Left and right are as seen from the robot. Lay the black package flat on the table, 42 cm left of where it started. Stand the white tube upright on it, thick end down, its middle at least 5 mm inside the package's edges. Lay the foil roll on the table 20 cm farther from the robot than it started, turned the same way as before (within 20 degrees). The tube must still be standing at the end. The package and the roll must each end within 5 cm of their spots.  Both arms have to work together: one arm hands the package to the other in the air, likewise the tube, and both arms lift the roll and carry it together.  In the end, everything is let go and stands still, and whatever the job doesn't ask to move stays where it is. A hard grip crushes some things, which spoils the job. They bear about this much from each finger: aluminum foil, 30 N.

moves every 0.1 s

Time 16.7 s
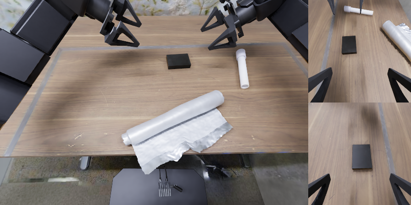C559 R546576360423564495493500600099e606540299 L492563347578562500499500400094e410553292

R494526502500499502500 L501510497
R495526503500499500500e495502505 L503509497e502513499
R490513500499499504500 L502507497
R492513500 L505503497
R493508500 L506501497
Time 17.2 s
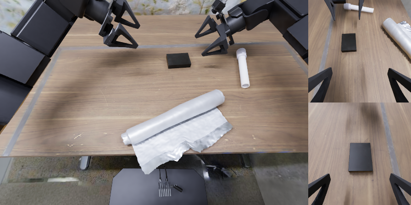C559 R540580362423563494492499600099e600536301 L487562348578562500499500400094e406552293

R496510500 L506501497
R495510500499500502500 L505501497
R495512499e497499504 L504502498
R494511498498500503500e497497504 L502502498
R500514496498498498500 L502502499
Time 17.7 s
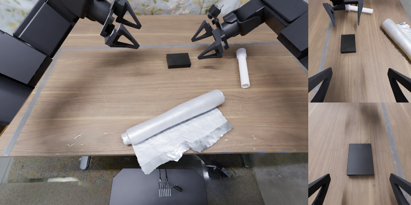C559 R538585362421561493491501600099e598536302 L488562348578562499499500400094e406553294

R500503501
R499499502
hold
R500503499
R500503499
R500502499
R500502499
R500502500
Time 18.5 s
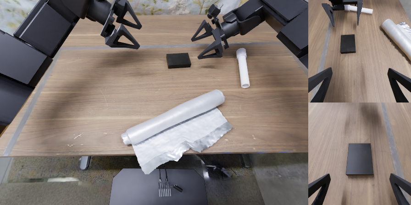C559 R538584362421561493491500600099e597535303 L488562348579562499498500400094e407553294

R500502500
R500504500
R500503500
R500503500
R500502500
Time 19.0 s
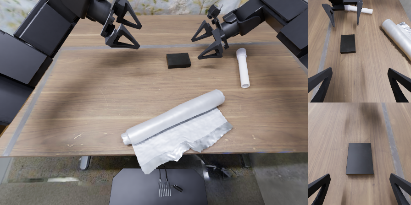C559 R538585362421561493491500600099e597535303 L489562348579562499498500400094e407553294

hold
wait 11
R495509499500500500494
R490516499500500500494
R486521497500500500491
R487524494499500500494
